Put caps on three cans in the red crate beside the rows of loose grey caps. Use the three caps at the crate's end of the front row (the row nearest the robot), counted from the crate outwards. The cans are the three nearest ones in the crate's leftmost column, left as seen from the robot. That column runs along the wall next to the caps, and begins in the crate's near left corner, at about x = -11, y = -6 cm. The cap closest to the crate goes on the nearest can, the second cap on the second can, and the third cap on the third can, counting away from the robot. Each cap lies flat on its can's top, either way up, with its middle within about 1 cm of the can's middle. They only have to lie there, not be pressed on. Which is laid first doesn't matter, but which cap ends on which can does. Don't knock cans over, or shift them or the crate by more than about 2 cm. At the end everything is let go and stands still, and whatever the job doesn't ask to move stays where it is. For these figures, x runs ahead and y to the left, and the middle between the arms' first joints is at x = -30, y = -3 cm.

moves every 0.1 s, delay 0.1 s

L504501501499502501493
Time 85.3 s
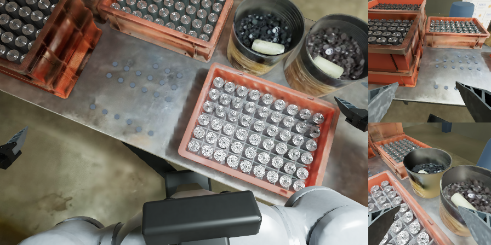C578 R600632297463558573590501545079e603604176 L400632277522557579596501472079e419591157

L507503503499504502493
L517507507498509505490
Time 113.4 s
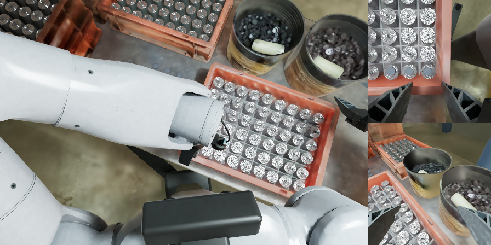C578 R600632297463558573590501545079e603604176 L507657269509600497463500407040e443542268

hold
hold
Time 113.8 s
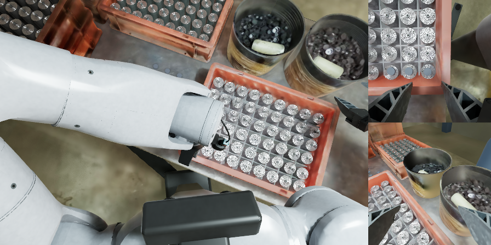C578 R600632297463558573590501545079e603604176 L507657269509600497463500407040e443542268

hold
hold
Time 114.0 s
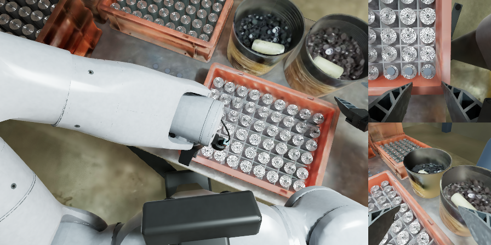C578 R600632297463558573590501545079e603604176 L507657269509600497463500407040e443542268

hold
hold
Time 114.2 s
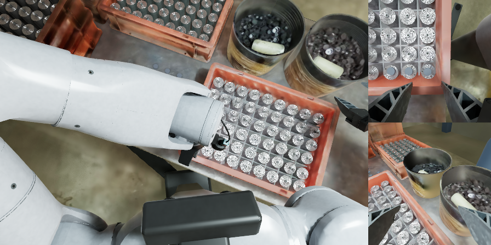C578 R600632297463558573590501545079e603604176 L507657269509600497463500407040e443542268

hold
hold
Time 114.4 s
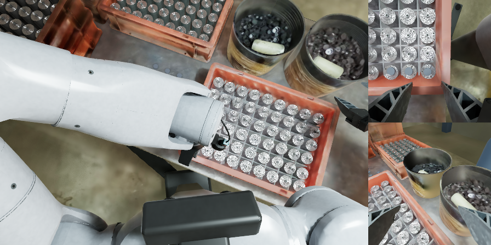C578 R600632297463558573590501545079e603604176 L507657269509600497463500407040e443542268

hold
hold
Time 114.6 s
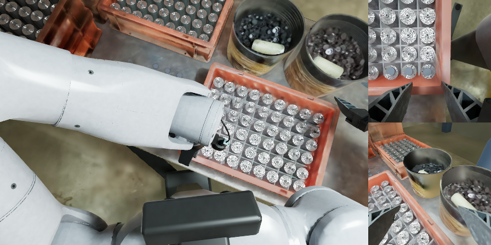C578 R600632297463558573590501545079e603604176 L507657269509600497463500407040e443542268

done
